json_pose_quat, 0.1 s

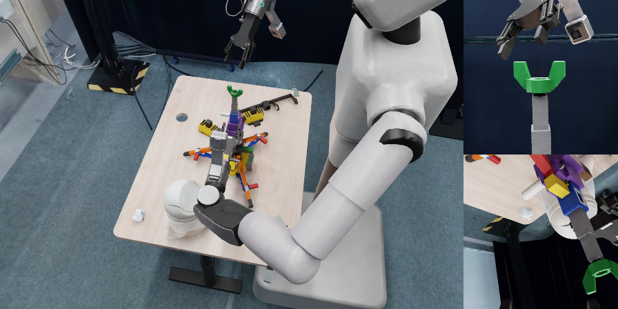R 374 -173 405, 28 63 -72, -72 63 27, 61. L 357 -28 265, -1 -100 0, -100 1 -1, 40. Camera 214 696 1121, 11 -59 -80, -98 -19 0
{"right": {"position": [0.374, -0.173, 0.405], "rotation": [0.267, -0.338, 0.863, 0.263], "gripper": 0.061}, "left": {"position": [0.357, -0.028, 0.265], "rotation": [0.503, 0.494, -0.504, 0.499], "gripper": 0.040}}

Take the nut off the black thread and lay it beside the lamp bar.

{"right": {"position": [0.370, -0.153, 0.415], "rotation": [0.225, -0.315, 0.896, 0.218], "gripper": 0.062}, "left": {"rotation": [0.503, 0.494, -0.505, 0.498]}}
